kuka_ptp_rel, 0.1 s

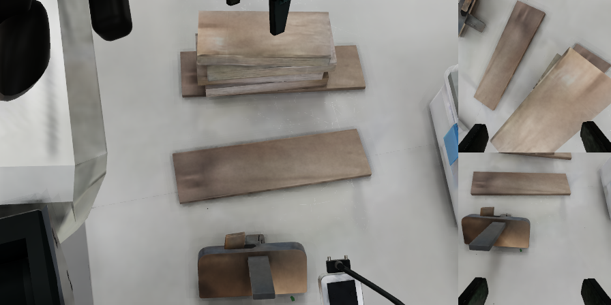R joints -18 -49 -12 -114 95 -89 25, 303 -231 191, 11 62 -78, 99 -9 7, 86. L joints -37 66 -16 -109 -90 -87 26, 302 218 188, -12 -42 -90, -47 82 -32, 86. Camera 161 -311 988, 7 37 -93, 98 -19 0

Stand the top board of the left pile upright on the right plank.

L: PTP_REL {A1 -0.93, A2 2.42, A3 -4.01, A4 -3.13, A5 -3.11, A6 3.14, A7 3.49}
